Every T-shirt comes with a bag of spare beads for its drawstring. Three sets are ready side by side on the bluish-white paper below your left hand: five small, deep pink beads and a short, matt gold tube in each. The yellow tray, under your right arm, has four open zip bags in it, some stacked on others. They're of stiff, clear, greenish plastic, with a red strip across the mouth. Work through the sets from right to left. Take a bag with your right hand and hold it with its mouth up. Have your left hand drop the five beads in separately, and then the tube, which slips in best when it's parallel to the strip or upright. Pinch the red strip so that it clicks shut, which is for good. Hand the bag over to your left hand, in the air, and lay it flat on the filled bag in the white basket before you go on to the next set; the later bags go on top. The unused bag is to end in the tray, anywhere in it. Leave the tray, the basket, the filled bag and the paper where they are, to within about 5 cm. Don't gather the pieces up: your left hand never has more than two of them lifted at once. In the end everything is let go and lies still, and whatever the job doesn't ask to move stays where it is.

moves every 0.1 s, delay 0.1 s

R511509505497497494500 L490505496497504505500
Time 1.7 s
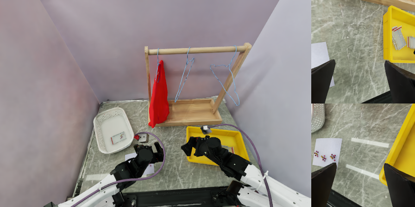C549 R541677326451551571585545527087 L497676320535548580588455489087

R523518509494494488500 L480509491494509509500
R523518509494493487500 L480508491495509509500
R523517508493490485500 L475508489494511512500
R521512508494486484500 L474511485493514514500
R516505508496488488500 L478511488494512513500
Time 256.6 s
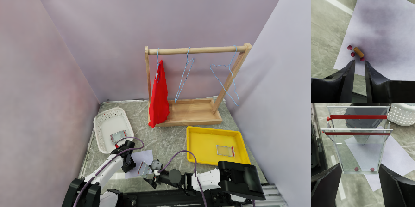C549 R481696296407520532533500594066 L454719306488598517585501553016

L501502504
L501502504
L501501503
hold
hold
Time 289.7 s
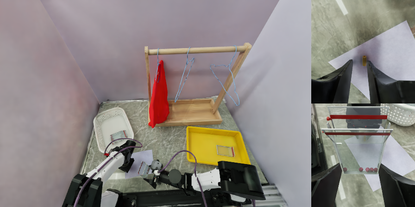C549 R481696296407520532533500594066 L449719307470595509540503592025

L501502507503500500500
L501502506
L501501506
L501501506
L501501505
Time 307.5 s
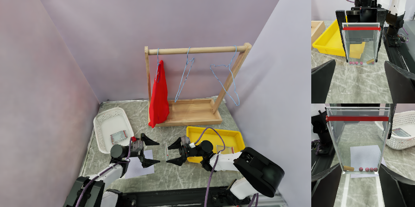C549 R509676312401491494494502600066 L501666312600491503503499400086

R499498501
hold
hold
hold
hold
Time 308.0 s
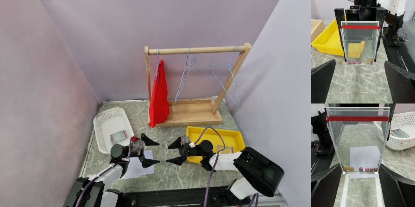C549 R509675313401491495494501600066 L501667312600491503503498400086

L508497502501500501500
L515495502501501502500
L518493503501501503500
L518492507
L515495510502497501500
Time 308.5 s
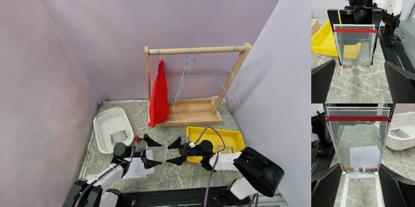C549 R509675313401491495494501600066 L504666310600493499499497400086

L510498511501496500500
L509497510502497500500
L509495509502497499500
L509495509503498499500
L509494508503498499500
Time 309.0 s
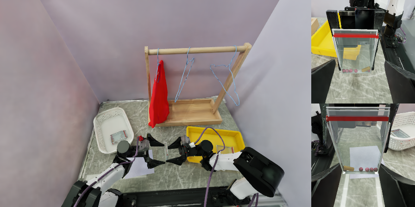C549 R509675313401491495494501600066 L508667311600495501501495400086

L510494508503498499500
L510493507504498499500
L509493507504498499500
L507493509503498499500
L505493509503498499500
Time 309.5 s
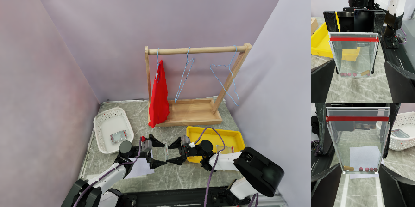C549 R509675313401491495494501600066 L510667310600495501501495400086

L504492509503498499500
L503493508503499499500
L503493507504499499500
L503493506503499499500
L502496503
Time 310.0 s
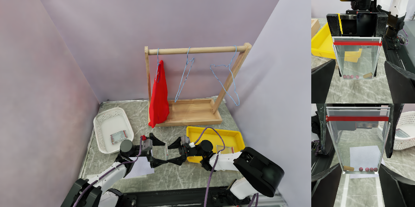C549 R509675313401491495494501600066 L511666312600495502502496400086

L501498502
hold
hold
hold
L500500499501501499468
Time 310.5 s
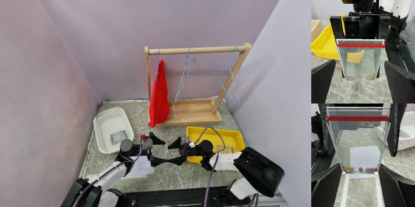C549 R509675313401491495494501600066 L511666313600495503503497400086

L500500500501500499468
L500499499501500499477
L500498499501500500489
L499499499500500500489
L499499500500500500489
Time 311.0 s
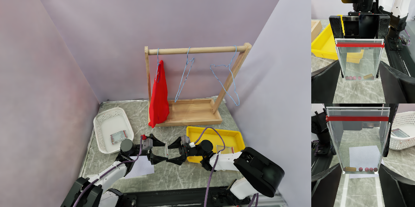C549 R509675313401491495495501600066 L511666313600494503502497400066

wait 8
R500500500500500500520
R500500500500500500520
R500501500500500500518
hold
hold
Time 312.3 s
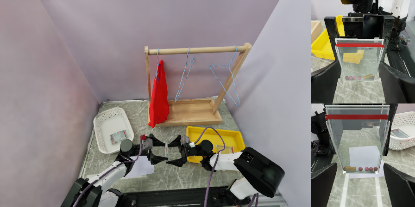C549 R509675313401491495495501600085 L511665313600494503503498400066

hold
hold
R507502501499505497500 L485501500500499503490
R513503501499509494500 L470501500500498505490
R519505501499513491500 L457501500500497508490
R517512499498510490500 L466503499500499506490
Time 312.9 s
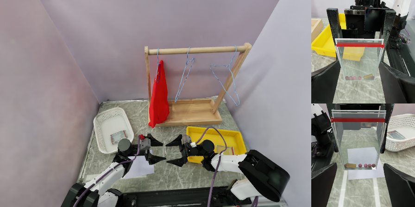C549 R510671313401490498499498600085 L506664313600496505505499400066

R518523501494512487500 L468510495497500511490
R520531503491514484500 L466515495495500514490
R522531502490515483500 L460514496495498516490
R525527502491516483500 L454515493495498518490
R526529502490517482500 L450522488492498520490
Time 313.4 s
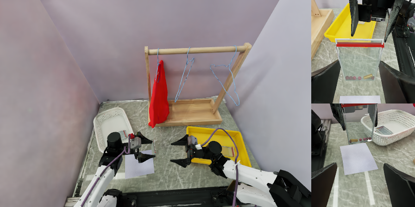C549 R516668314401497513513496599085 L494662316599508512511504401066

R524532503489516482500 L450522485490499520490
R525531503489517481500 L445521485490498522490
R525528503488518481500 L440518485491498524490
R521523502490515483500 L446515484492498522490
R522516501491515484500 L448516488491499523490
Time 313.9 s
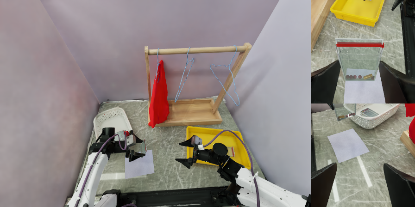C549 R525670315406512533533499594085 L479667319594529518518503402066

R525516502490517483500 L454518491490500522490
R522517501490514485500 L469517491491501516490
R523515500490515485500 L473518501491499516490
R524516500489516485500 L472518512491497516490
R522515499490514486500 L475515516492496515490
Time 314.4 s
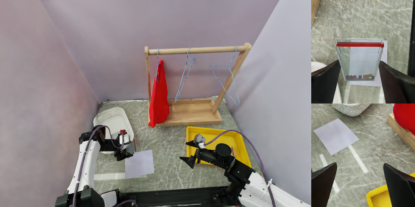C549 R533669316416526548550499587085 L464671320583553519520503402066

R516512499492510490500 L475518523492495515490
R510513499494506493500 L475520527492493516490
R505513498494502495500 L476519529493493515490
R501510497496500497500 L476520533493493515490
R500507497496500498500 L477520534492493516490
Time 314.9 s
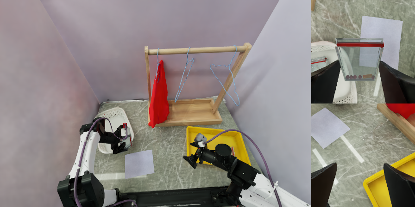C549 R537671317425535555559498581085 L454677330569570519524502403066

R499505497497500499500 L479519531493493515490
R499504498 L478520533493493516490
R499502498 L476521532492492517490
L477519531493493516490
L475522531492492517490
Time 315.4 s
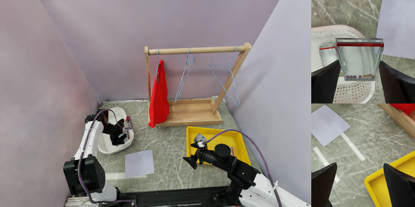C549 R538672316425537555559500581085 L446683343553583517530501405066

L475524530492492517490
L477522526492493516490
L477528524492493517490
L478530519491493517490
L479529517492493516490
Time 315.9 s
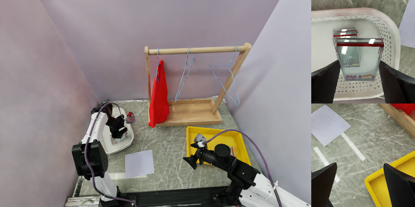C549 R538672316425537555559500581085 L437690354534593513536500407066

L482528513493493514490
L485525509494494512490
L488521505495495510490
L490518505496495508490
L491516504497496506490
